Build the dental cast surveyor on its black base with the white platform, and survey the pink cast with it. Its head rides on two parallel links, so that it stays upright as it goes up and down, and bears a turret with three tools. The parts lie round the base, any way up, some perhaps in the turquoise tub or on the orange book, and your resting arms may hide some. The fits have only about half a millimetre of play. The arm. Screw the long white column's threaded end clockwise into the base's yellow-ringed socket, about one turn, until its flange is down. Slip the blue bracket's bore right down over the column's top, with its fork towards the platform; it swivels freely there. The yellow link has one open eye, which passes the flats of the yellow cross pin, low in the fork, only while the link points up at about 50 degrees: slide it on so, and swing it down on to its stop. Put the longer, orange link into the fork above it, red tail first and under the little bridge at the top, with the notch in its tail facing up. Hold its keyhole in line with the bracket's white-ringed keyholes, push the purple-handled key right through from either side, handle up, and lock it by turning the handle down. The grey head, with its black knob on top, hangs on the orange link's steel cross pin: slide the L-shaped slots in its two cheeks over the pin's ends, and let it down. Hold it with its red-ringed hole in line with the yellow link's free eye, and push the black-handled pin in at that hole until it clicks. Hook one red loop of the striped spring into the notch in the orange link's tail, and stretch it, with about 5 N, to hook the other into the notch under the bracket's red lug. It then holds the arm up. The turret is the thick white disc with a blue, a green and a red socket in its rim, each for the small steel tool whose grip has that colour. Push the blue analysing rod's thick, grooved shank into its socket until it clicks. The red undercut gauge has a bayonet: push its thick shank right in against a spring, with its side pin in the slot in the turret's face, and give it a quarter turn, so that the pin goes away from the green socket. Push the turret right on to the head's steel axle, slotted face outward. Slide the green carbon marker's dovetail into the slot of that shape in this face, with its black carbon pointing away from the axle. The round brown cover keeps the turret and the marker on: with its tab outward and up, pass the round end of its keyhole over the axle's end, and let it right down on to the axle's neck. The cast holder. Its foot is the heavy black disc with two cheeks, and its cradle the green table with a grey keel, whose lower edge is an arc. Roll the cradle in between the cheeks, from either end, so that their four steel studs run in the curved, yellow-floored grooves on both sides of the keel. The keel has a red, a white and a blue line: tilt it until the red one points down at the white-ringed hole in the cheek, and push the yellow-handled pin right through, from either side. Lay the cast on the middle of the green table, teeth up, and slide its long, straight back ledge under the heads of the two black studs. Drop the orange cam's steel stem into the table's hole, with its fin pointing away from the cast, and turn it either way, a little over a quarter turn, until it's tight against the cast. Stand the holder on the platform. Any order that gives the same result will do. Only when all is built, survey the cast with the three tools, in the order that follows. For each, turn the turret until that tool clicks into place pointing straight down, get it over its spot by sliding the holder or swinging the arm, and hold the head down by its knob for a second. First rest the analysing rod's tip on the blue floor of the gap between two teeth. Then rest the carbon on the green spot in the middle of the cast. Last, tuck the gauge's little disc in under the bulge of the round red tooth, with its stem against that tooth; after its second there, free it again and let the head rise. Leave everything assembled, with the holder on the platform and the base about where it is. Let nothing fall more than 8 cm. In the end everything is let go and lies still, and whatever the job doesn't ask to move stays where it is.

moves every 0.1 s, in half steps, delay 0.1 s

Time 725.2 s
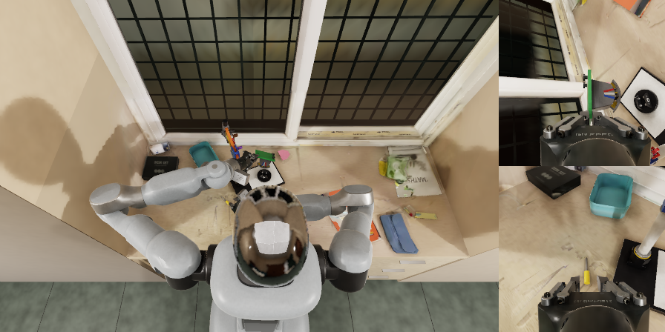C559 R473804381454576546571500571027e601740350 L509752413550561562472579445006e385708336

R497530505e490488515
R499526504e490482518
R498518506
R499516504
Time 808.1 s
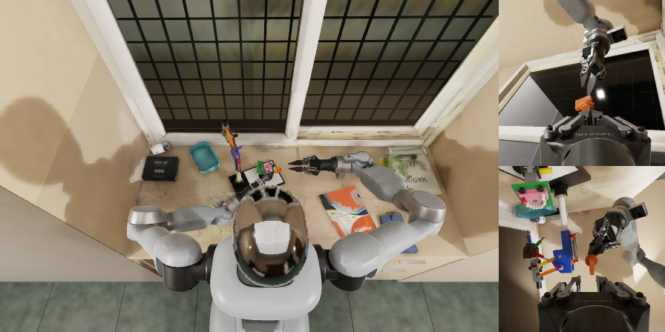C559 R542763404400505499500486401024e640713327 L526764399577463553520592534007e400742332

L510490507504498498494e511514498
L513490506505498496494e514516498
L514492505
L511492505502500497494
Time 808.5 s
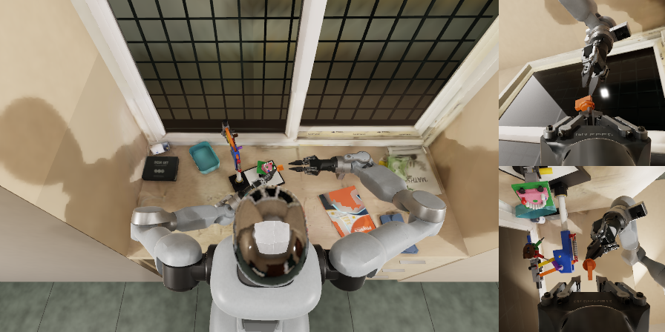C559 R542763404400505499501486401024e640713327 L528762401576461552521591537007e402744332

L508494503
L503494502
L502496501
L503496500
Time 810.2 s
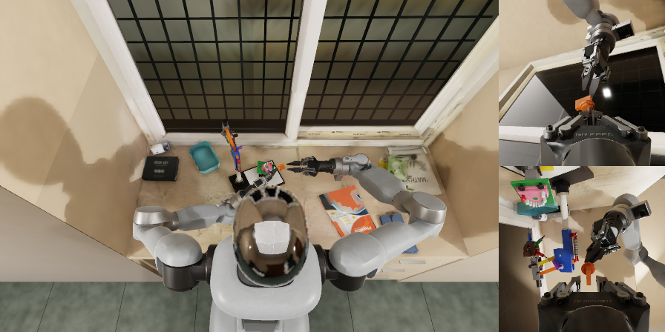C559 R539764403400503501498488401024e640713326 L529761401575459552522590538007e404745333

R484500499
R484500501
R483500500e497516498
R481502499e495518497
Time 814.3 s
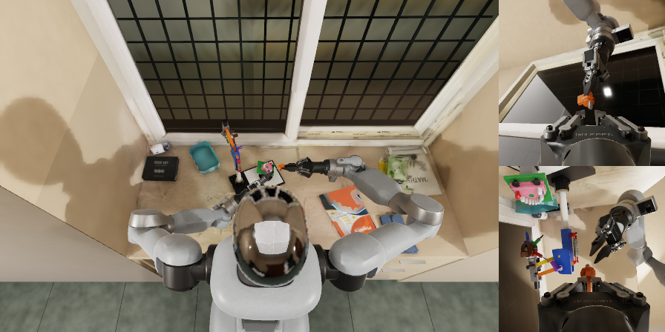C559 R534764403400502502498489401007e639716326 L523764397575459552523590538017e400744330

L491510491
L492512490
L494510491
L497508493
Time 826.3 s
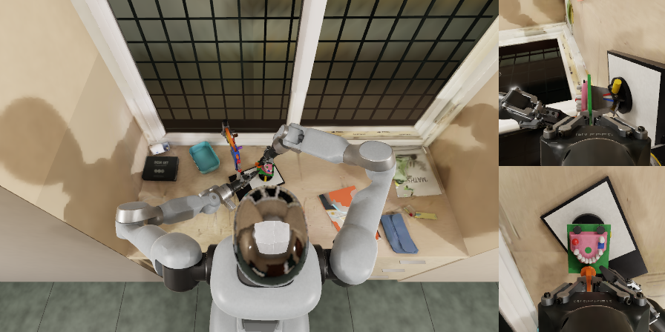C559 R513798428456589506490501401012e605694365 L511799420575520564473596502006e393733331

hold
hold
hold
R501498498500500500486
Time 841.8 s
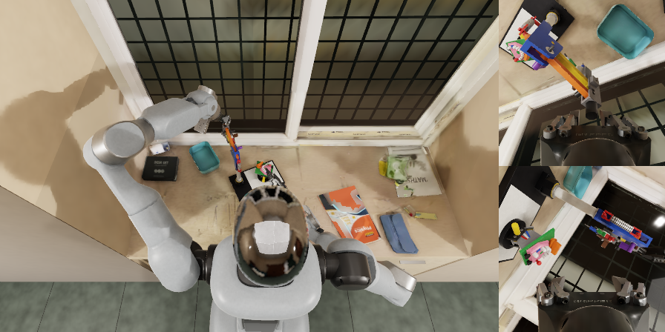C559 R520777403457509590452413486076e623756280 L475738446515587547409493541033e418633341

L503510507
L503512507e527490507
L501508506e525488503
L496502502
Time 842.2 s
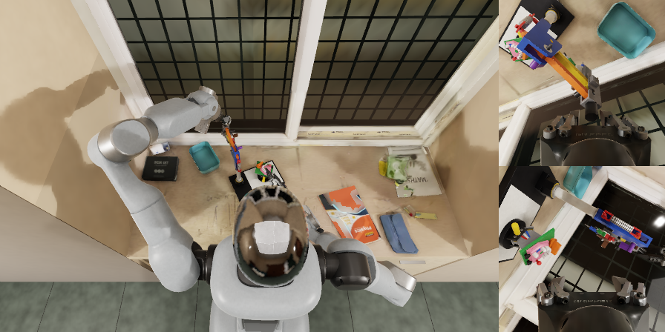C559 R520777403457509590452413486076e623756280 L475741447515587547409494541033e421632342

L498498503
hold
L500498500500500500467
L500500500500500500467
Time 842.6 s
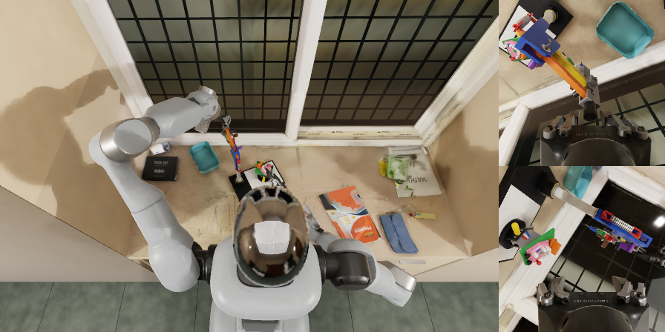C559 R520777403457509590452413486076e623756280 L475740448515587547409493541033e422632342

L500500500500500500478
L500500500500500500481
L500500500500500500481
L500500500500500500481
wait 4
L521500505500516500490
L544500511500534500490
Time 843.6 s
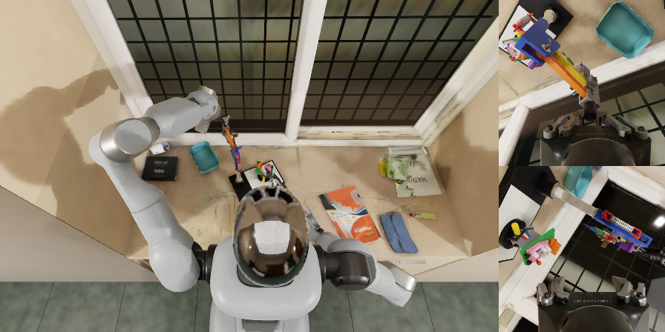C559 R520777403457509590452413486076e623756280 L476740448516587547410493543020e422632343

L551500511498538499490
L550500508498538499490e531506522
L551500504500538500490e537500521
L549502503500538503490
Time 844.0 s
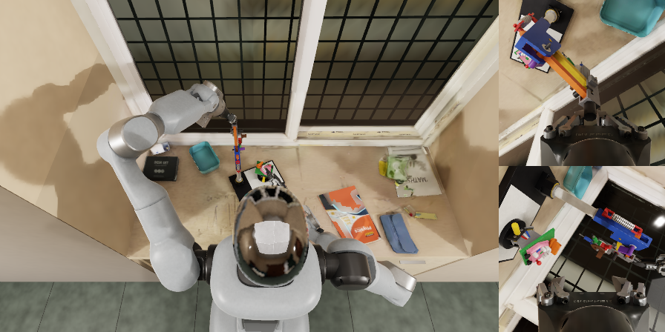C559 R520777403457509590452413486076e623756280 L485740449527587541423494564020e425634346

L546502500499536502490
L549500496498538499490
L550500491498538499490
L550500488500538500490
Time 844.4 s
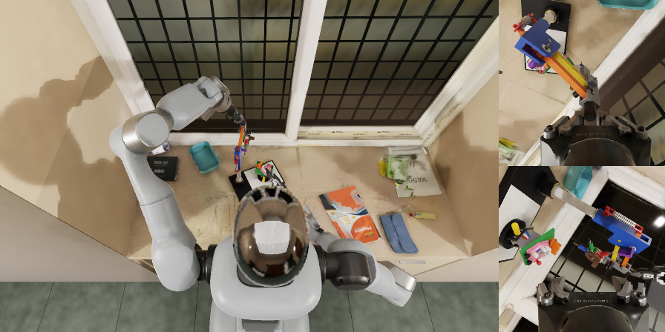C559 R520777403457509590452413486076e623756280 L495740448538588530447493585020e431637351

L550500484500538500490
L548502480500538500490
L545502478500538500490e508526523
L543502474500540500490e504530522
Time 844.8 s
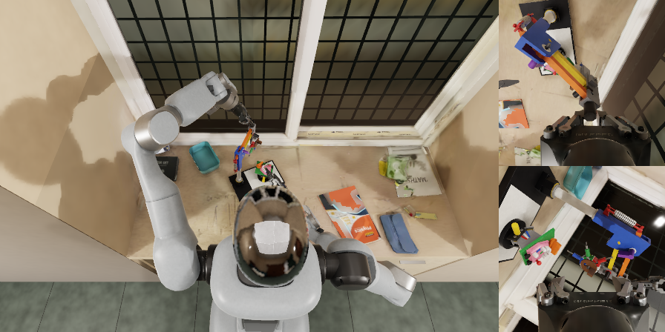C559 R520777403457509590452413486076e623756280 L504741444544588520469493595020e435639355

L542500471498540499490
L538500470500538500490
L538500466500538500490
L534500462500538500490e510524517
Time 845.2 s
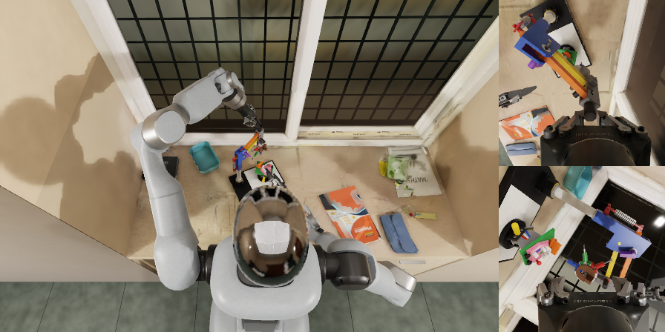C559 R520777403457509590452413486076e623756280 L513741437548588505502493600020e438644359

L530502460500538500490e505526518
L530500457498538499490
L525500457499538502490
L525500454499540502490
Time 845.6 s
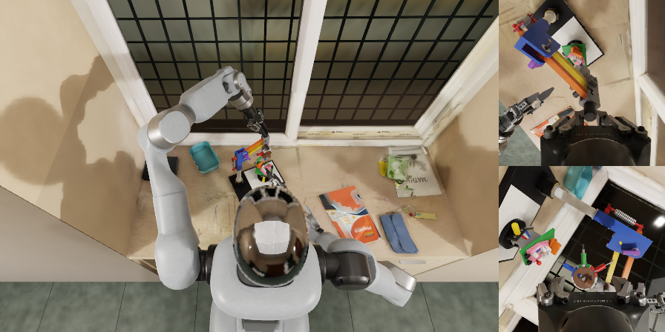C559 R520777403457509590452413486076e623756280 L518741428547588491530494595020e441648362

L518502457500536500490e505520513
L512502465500530500490e498520510
L510500468498524499490
L509508484500512500490
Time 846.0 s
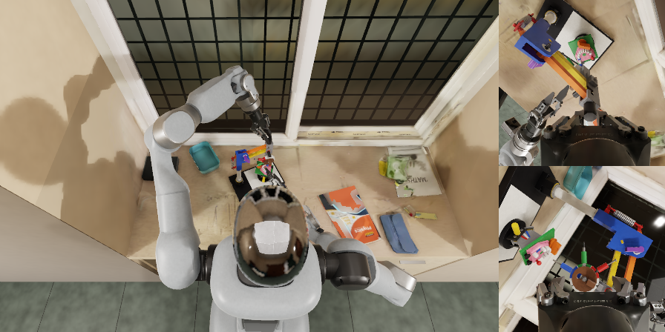C559 R520777403457509590452413486076e623756280 L521741420543588480552494585020e443651364

L508516496
L507518500
L506512499
L503510500499500502490e495518507
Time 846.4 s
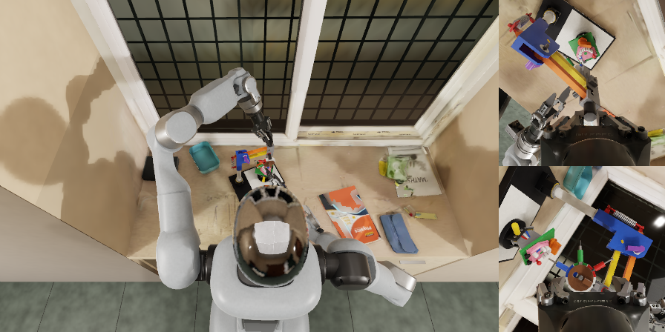C559 R520777403457509590452413486076e623756280 L522743419542588479555494584020e444652365

L503512500e494520508
L506512499
L504512501499500502490
L503508502
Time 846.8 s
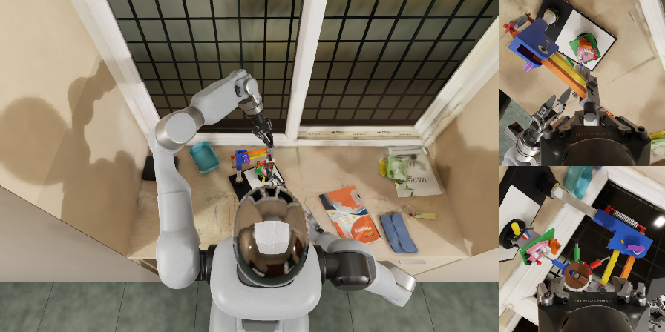C559 R520777403457509590452413486076e623756280 L522746419541589478555495583020e444654366

L503504500
hold
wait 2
L500504503500498500490
L500506507499494502490
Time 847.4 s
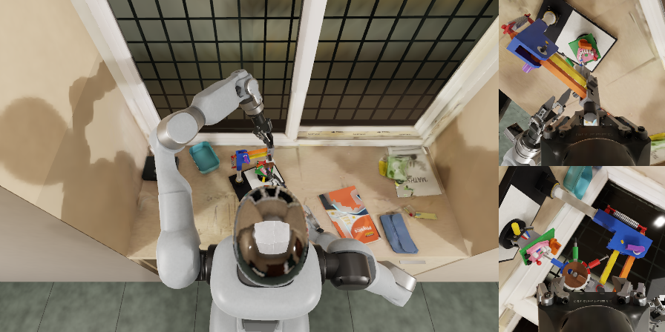C559 R520777403457509590452413486076e623756280 L522746419540589478555496583020e444655366

L501508506
L500510503
L500512503
L502512501
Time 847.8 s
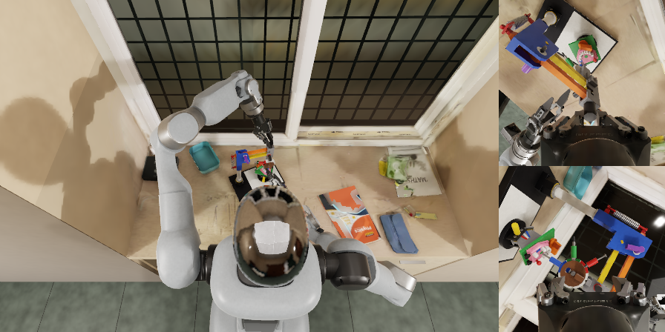C559 R520777403457509590452413486076e623756280 L522748420540589478553497585020e445656367

L502508501e491512503
Le491510503
hold
hold
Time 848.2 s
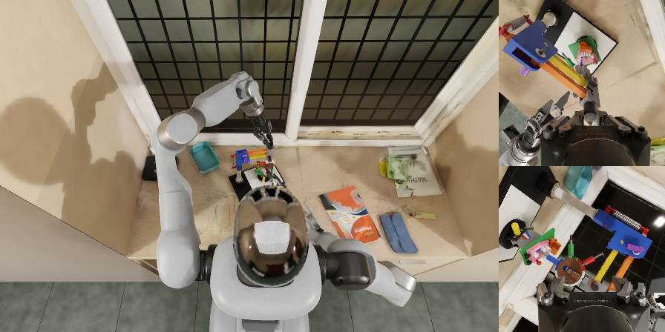C559 R520777403457509590452413486076e623756280 L522749420540589478553497585020e444658367

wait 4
L499502502
L499504502
L499506502
L499508502
L499508502
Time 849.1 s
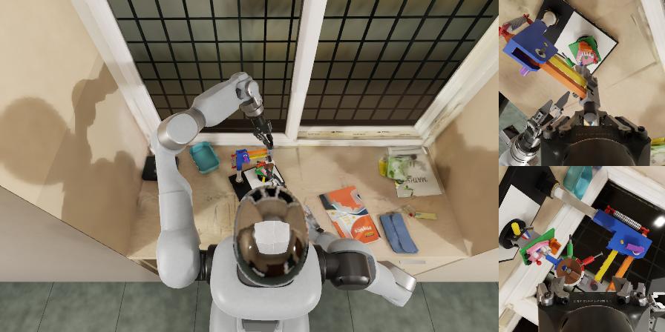C559 R520777403457509590452413486076e623756280 L522750420540589478553497585020e444658367

L499506502e489510502
L499504502e489508502
hold
hold
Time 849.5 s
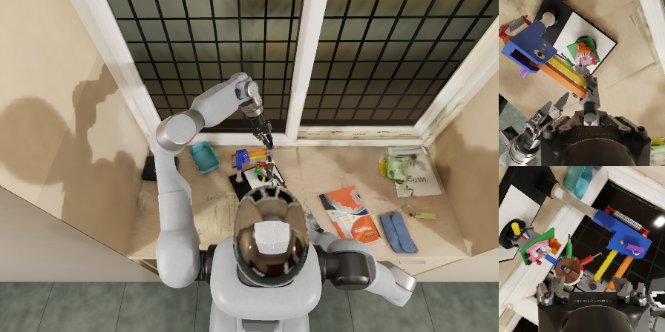C559 R520777403457509590452413486076e623756280 L522750420540589479553496585020e443659368

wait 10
L500494500
L502486501
L502480501
L502474504
L499468504
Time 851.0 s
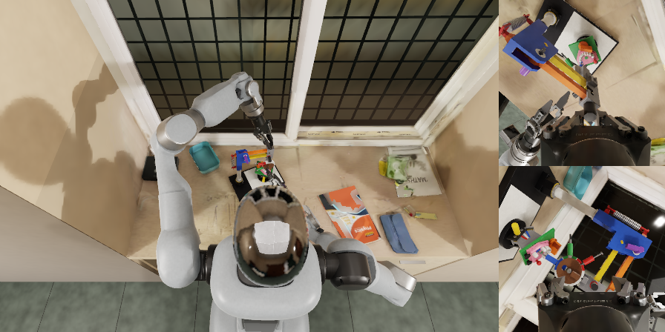C559 R520777403457509590452413486076e623756280 L522749420540589478553497585020e443659368

L498464503502500497490
L496460502
L494460501
L497474500e485496497
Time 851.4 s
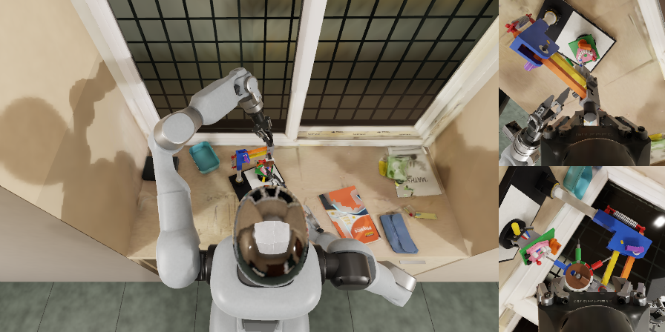C559 R520777403457509590452413486076e623756280 L522745420541589479553496585020e442657367

L499486502e487502498
L500492500
L499492502
L499492502
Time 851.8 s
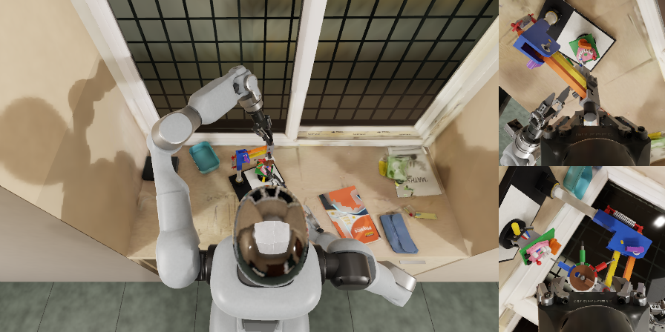C559 R520777403457509590452413486076e623756280 L522743420541589479553496585020e441657366

L499492502
L499492502
L499492502
L499492502
L499492502
L499494502
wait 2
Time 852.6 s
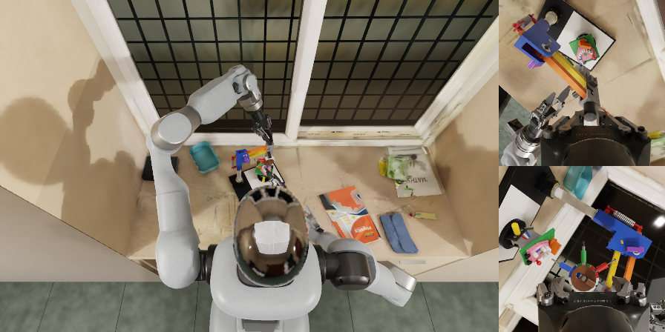C559 R520777403457509590452413486076e623757281 L521742420541589479553496585020e441657366

hold
R502502521496498502500
R505506542493496503500
R502498553
R494496550
R493498539e475520519
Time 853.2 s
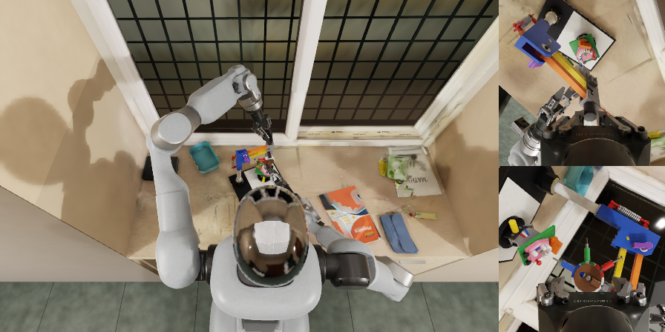C559 R520777410456511589454412488076e622758285 L521742420541589479553496585020e441657366

R497500532e481516513
R497500529
R497500529
R499500519500500500460
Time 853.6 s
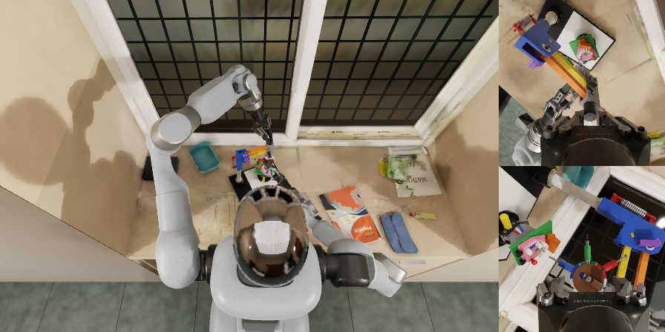C559 R519777415456511589454412488076e618761288 L521742420541589479553496585020e441657366

R501500508500500500460
R502500501500500500460
R502500501500500500460
R502500501500500500460
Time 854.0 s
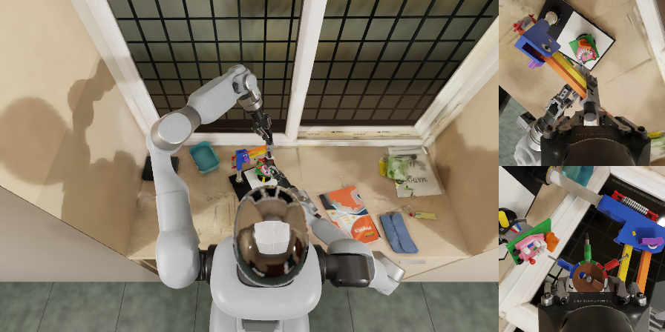C559 R518777418455511589454412488060e618761290 L521742420541589479553496585020e441657366

R502500501500502500460
R502500501503502485490
R502500501506502470490
R500500500507500466490
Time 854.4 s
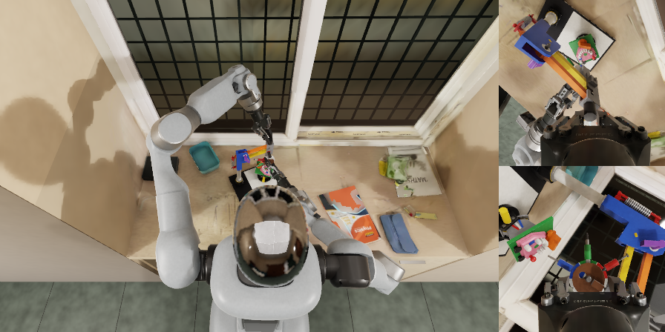C559 R519777418457512589450414487060e617761290 L521742420541589479553496585020e441657366

R500500500507500466490
R500500500507500466490
R501500498507500466490
R501500498510500465490
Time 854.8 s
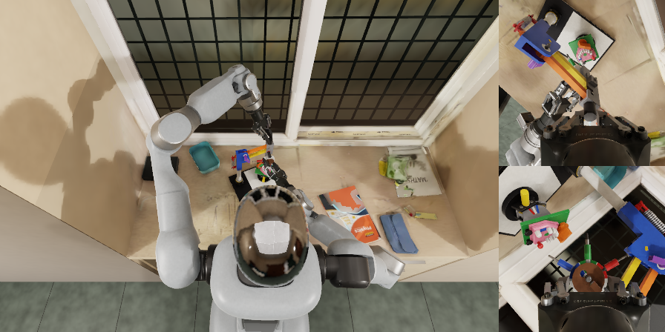C559 R520778418462518591428433483060e619760295 L521741420541589479553496585020e441657366

R500500500510500465490
R500500500507500466490
R500500500507500466490
R500500500507500466490
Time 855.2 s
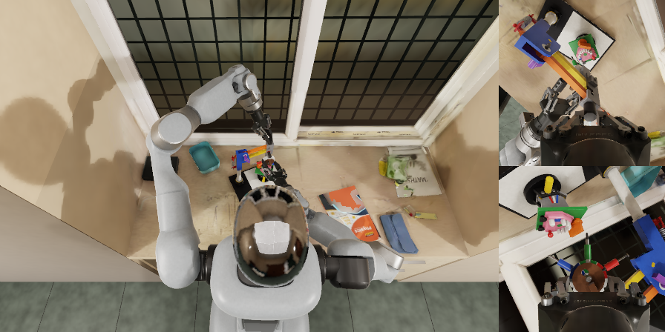C559 R521778418467522592413455479060e619759299 L521741420541589479553496585020e441657366

R500500500507502466490
R500500500507502466490
R500500500507500466490
R500498500508500467490
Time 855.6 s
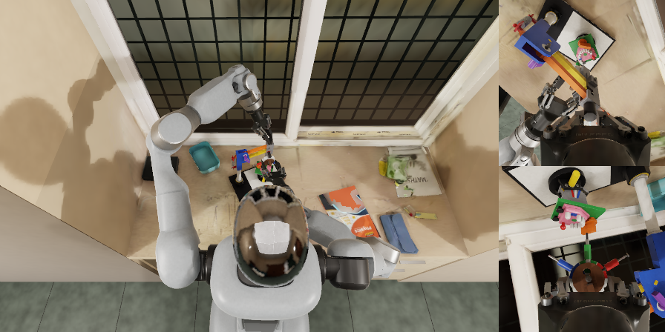C559 R522777419473524593405479478060e617760304 L521741420541589479553496585020e441657366

R500498500508500467490e487506515
R497500500504500481517e488506506
R497500500501500496517
R499498502500500500515
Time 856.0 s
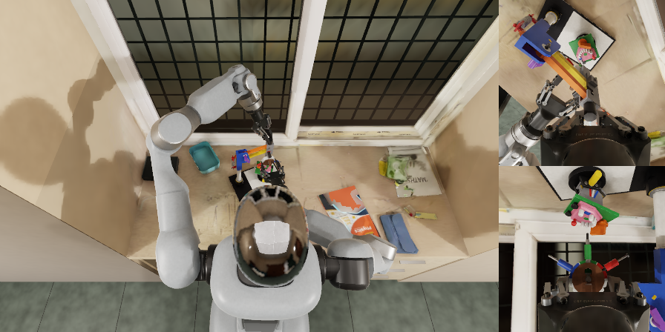C559 R522777419478525594403497478060e616760306 L521741420541589479553496585020e441657366

R502500501500500500505
hold
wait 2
R506500477
R510500458
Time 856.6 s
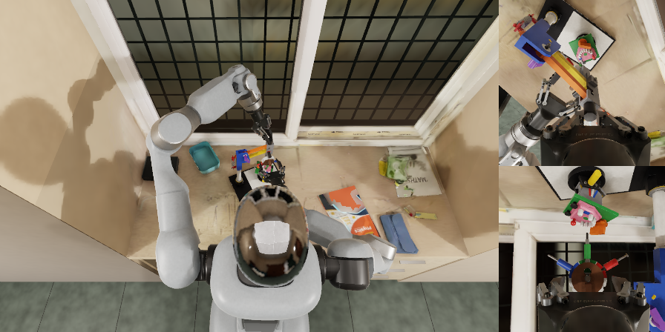C559 R522777418478525594403497478075e616760306 L521741420541589479553496585020e441657366

R510502451
R506500470
R506500477
R506500477
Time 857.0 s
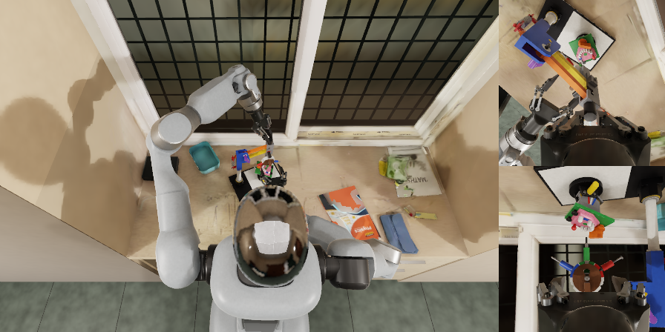C559 R524777411478525594403497477075e619759302 L521741420541589479553496585020e441657366

R506502475
R505500479
R504500483
R505500486
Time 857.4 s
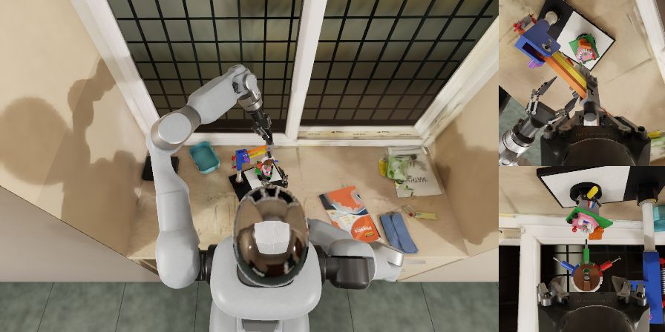C559 R525777407478525594403497477075e620758299 L521741420541589479553496585020e441657366

R505500486
R505500486
R505500486
R504500491
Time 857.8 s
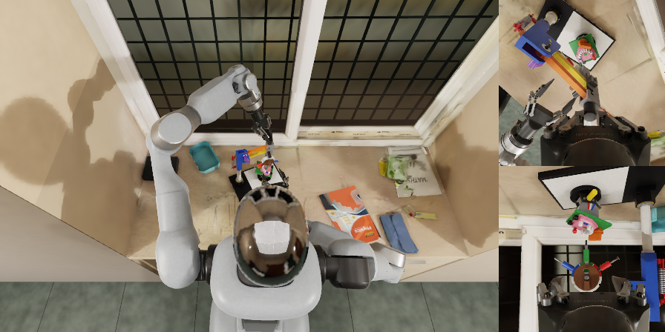C559 R525777405477525594403497477075e621757298 L521741420541589479553496585020e441657366

R502500497
R501498498
hold
L496500517500486497490
L492498529501476496490
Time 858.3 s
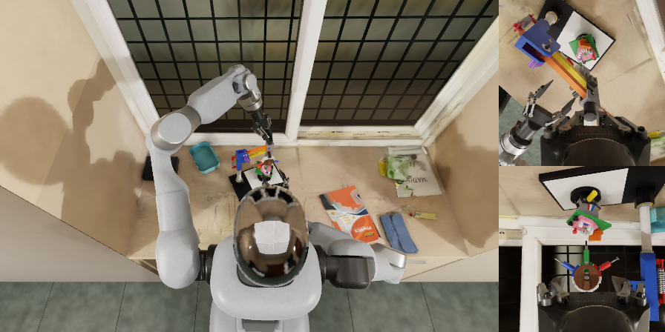C559 R525777404477525594403497477075e622757297 L521742421542589479552496586020e440657366

L490498532502476497490
L493498517501486498490
L500506507
L502512504
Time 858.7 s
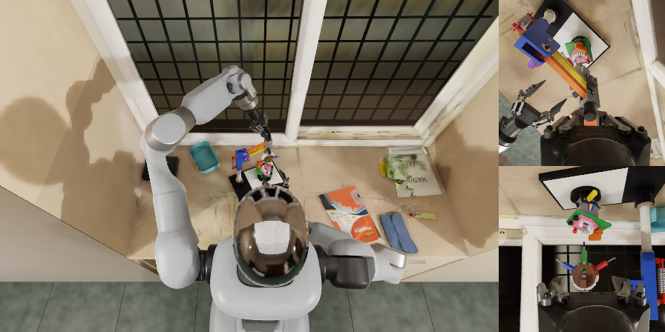C559 R525777404478525594403497478075e622757297 L520741425545588485540494591020e437656365

L503516502500500503490
L503510502
L503508502
L500510503
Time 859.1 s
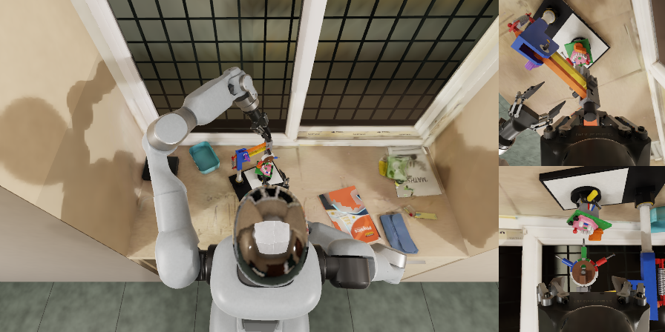C559 R526777404478525594403497478075e622757297 L521744425545588486540495591020e438657366

L500514503
L503514502499500502490
L502508501
hold
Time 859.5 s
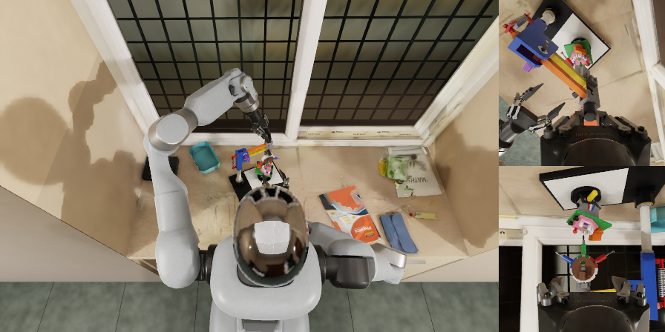C559 R526777404478525594403497478075e622757297 L521745425545588485540495591020e438658366

hold
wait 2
L500504503
L500508503
L502512501500498500490
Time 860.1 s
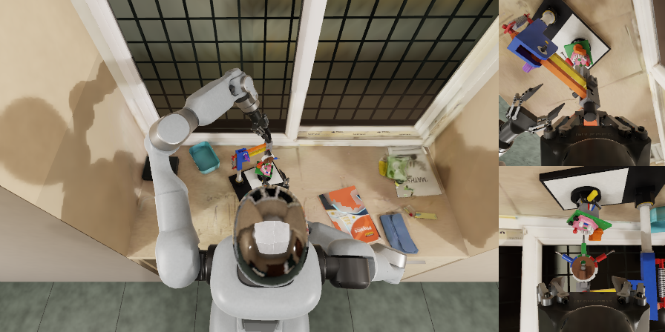C559 R526777404478525594403497478075e622757297 L521746426544588485540495591020e439659367

L502512501
L502514501
L502512501
L500508500
